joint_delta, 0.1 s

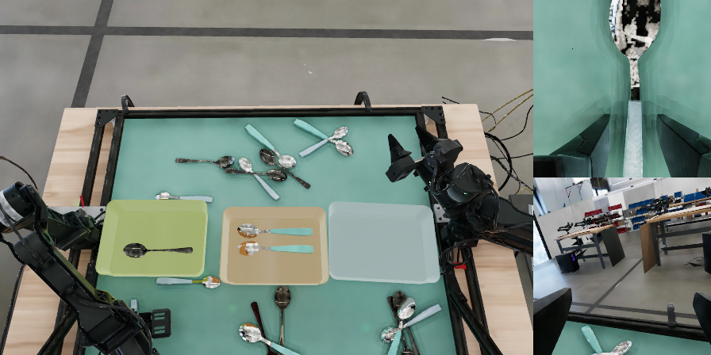R joints -27 7 1 6 38 16, 188 -319 196, 90 43 1, 42 -87 -26, 80. L joints -51 101 54 -47 8 32, -220 315 17, -3 14 -99, -12 98 14, 31. Camera -290 -16 1016, 42 2 -91, 0 -100 -2

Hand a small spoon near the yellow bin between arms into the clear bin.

L499504496508499501501
